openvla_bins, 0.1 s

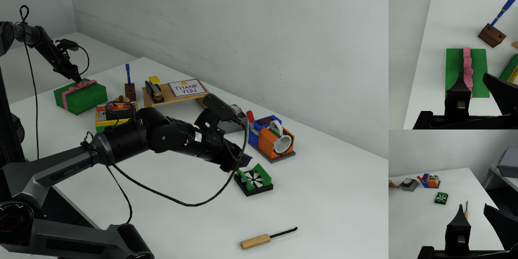R 89 50 796, 70 24 67, 53 45 -72, 49. L -455 -197 1453, 32 51 79, 77 34 -54, 48. Camera 738, -1 -84 -54

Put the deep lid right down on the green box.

128 128 128 128 128 128 127 130 131 134 128 128 128 125
